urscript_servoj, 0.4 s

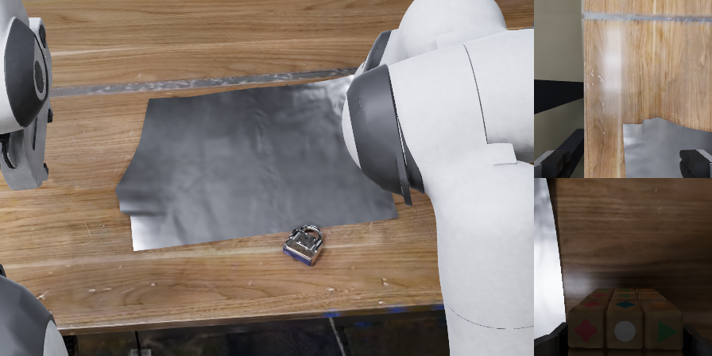R joints 26 29 -30 -129 31 151 16, 526 -320 65, 0 0 -100, 0 -100 0, 56. L joints 16 -19 -15 -144 -9 126 -39, 426 246 297, 1 -5 -100, 100 1 1, 77. Camera -182 14 1080, 56 -5 -83, -9 -100 0
servoj([0.4511, 0.5120, -0.5322, -2.2524, 0.5359, 2.6336, 0.2786]) # right
rq_move(73) # right
servoj([0.2733, -0.3385, -0.2649, -2.5185, -0.1596, 2.1907, -0.6725]) # left
rq_move(4) # left

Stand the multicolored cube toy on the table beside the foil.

servoj([0.4242, 0.5418, -0.5117, -2.2334, 0.5589, 2.6508, 0.2575]) # right
rq_move(204) # right
servoj([0.2903, -0.3549, -0.2830, -2.5358, -0.1218, 2.1891, -0.6854]) # left
rq_move(2) # left
